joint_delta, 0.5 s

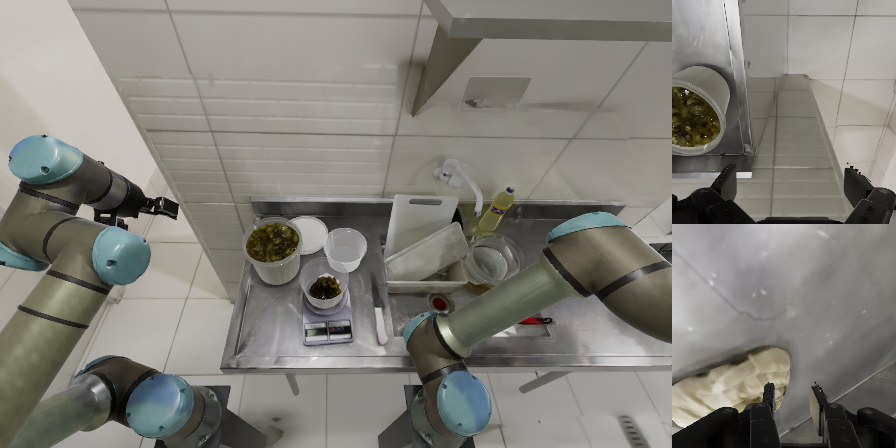R joints 14 -52 83 -139 -59 -28, 452 -1002 125, 57 -13 -81, 57 77 28, 32. L joints 72 -126 113 -103 -82 -15, 371 390 415, 45 1 -89, 0 100 2, 88. Camera -130 -34 976, 65 -2 -76, -1 -100 2

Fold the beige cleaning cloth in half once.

R476681209608507550501
